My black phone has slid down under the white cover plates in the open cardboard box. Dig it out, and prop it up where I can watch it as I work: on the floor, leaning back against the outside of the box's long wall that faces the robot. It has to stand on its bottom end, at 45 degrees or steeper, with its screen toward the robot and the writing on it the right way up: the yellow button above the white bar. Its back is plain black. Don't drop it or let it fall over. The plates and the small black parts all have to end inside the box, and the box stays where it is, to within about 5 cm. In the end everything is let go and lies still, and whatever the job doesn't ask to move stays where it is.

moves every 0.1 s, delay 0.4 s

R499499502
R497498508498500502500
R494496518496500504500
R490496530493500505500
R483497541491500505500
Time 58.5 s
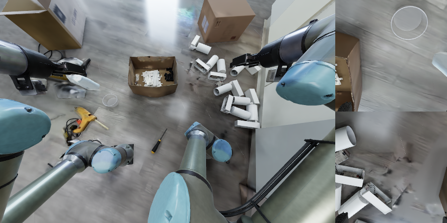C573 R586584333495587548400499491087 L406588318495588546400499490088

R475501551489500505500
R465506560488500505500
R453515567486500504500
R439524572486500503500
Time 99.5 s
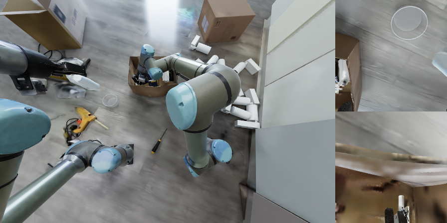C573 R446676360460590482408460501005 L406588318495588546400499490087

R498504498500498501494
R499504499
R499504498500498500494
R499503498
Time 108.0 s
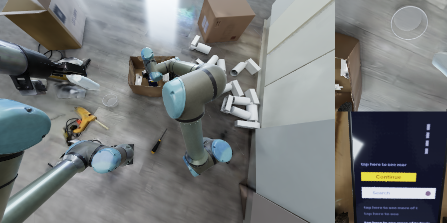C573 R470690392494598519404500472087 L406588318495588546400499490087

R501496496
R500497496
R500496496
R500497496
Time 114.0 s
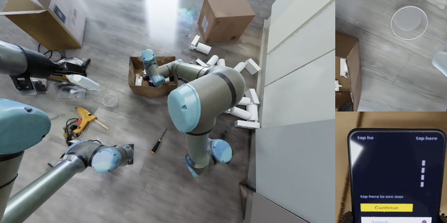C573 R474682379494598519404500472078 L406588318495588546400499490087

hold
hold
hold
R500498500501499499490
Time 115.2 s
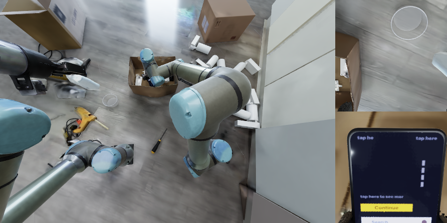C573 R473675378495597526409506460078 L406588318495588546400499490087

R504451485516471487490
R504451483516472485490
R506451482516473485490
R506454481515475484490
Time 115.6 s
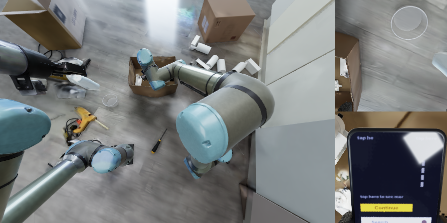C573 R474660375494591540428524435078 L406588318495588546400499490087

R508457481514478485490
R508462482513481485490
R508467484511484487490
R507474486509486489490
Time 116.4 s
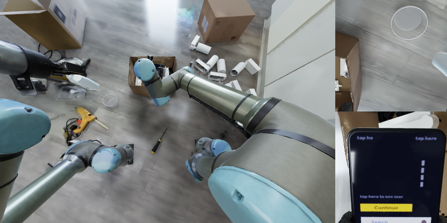C573 R478627362492574567490566426078 L406588318495588546400499490087

hold
hold
hold
hold
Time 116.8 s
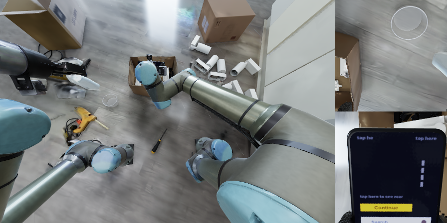C573 R479623360492571570500570429078 L406588318495588546400499490087

hold
hold
hold
R500501500
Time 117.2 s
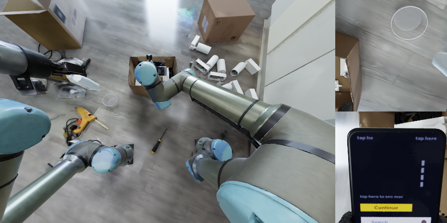C573 R479623360492571570500570429078 L406588318495588546400499490087

R500504497500497497490
R499508494501494493490
R498513490503490489490
R497517487504487486490
R497521483504485483490
R497523480504483481490
R498525478505481479490
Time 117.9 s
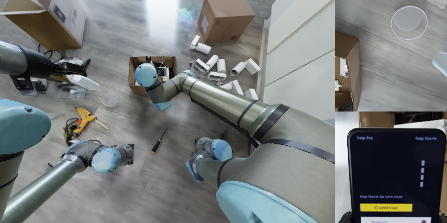C573 R479625359492571570507571430078 L406588318495588546400499490087

R500525476505480477490
R502526474505479475490
R503525472506479474490
R504525471506479474490
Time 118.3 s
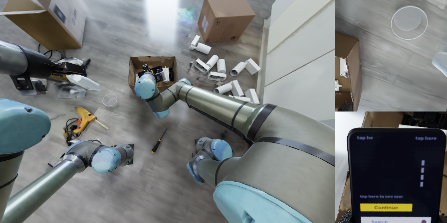C573 R478633352493568573536570438078 L406588318495588546400499490087

R505523470506479474490
R508521470505480474490
R509518471505481474490
R510516473505482476490
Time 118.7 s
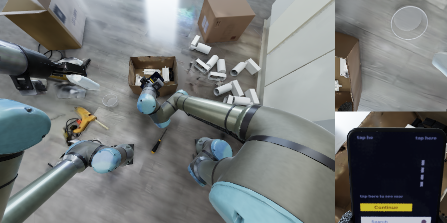C573 R479642343494564576570557457078 L406588318495588546400499490087

R509514475505484478490
R510512477504486480490
R508510480504488482490
R508507484503490486490
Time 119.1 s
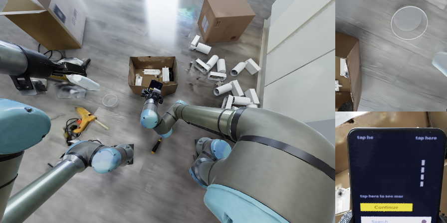C573 R482650332495561579593531481078 L406588318495588546400499490087

R506505489502492490490
R504503493501496494490
R501501497501498497490
hold
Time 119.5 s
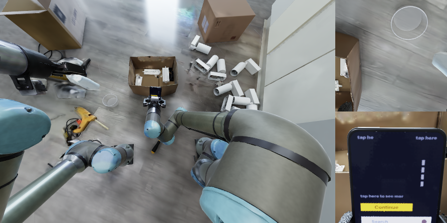C573 R486654324496557582600508500078 L406588318495588546400499490087

hold
hold
hold
R498509510
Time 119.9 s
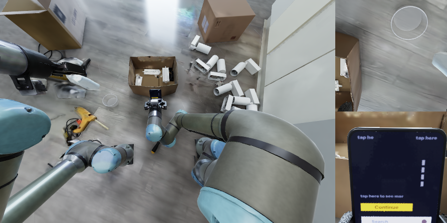C573 R487655321496556583600500505078 L406588318495588546400499490087

R496529532
R497549551501500500490
R500547547
R501526525
R500506507
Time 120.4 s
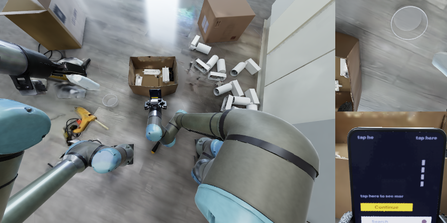C573 R487657324495556583600500506078 L406588318495588546400499490087

hold
hold
hold
R500500501
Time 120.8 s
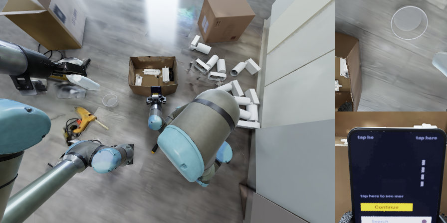C573 R486671337496555583600500505078 L406588318495588546400499490087

R500501501
R500502502
R500503502
R500503502
R500503502
R500503502
R500503501
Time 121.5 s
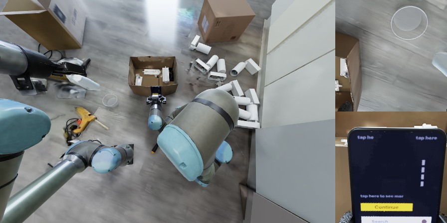C573 R486671337495555583600500506078 L406588318495588546400499490087

R500502500
R501501500
hold
hold
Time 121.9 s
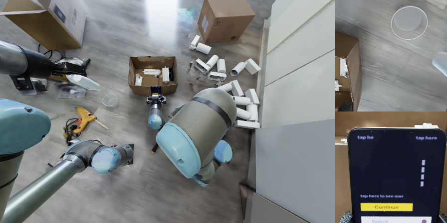C573 R486672338495555583600500506078 L406588318495588546400499490087

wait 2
R500501501
R500502501
R500502501501500500514
R500501501501500500509
R500500500500500500509
R499499500500500500507
hold
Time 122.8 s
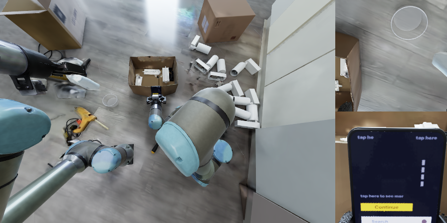C573 R486672338495555583600500506078 L406588318495588546400499490087

hold
hold
hold
hold
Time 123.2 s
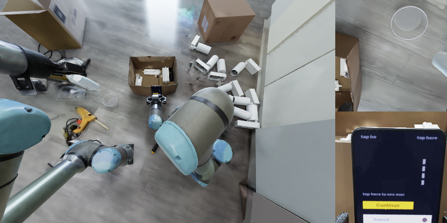C573 R486672338495555584600500505087 L406588318495588546400499490087

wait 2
R500497496
R501494492
R501491489
R501490489
R500489489
R501489489
R501490490
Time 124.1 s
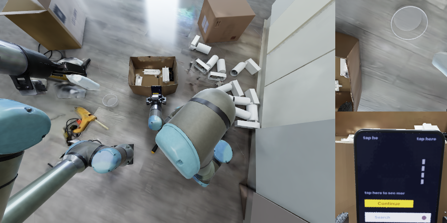C573 R486671337496554584600500506087 L406588318495588546400499490087

R501490490
R500490489
R500490489
R501490489
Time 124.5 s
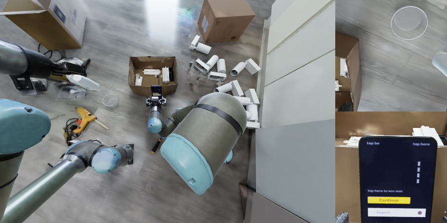C573 R486668333496554584600500506087 L406588318495588546400499490087

R501490489
R501490489
R500490489
R501490489
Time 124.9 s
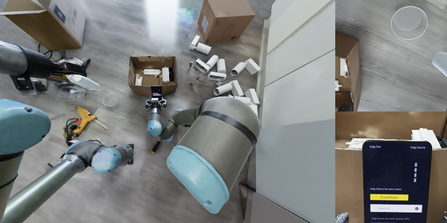C573 R486665329496554584600500506087 L406588318495588546400499490087

R501490489
R501493493
R500496497
hold
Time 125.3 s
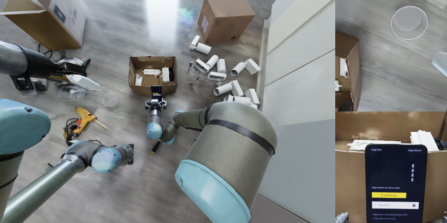C573 R487661325496554584600500506087 L406588318495588546400499490087

hold
hold
hold
hold
